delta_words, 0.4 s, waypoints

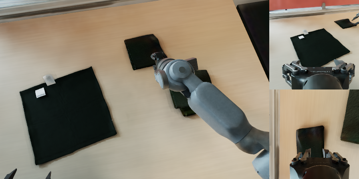R 76 945 574, -19 76 62, 22 65 -73, 35. L -299 837 133, 6 60 80, 100 -1 -7, 102. Camera 1003, 0 90 43, 100 0 0

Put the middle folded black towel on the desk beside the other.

R right 66 up 28 near 72 cw 2 open 1
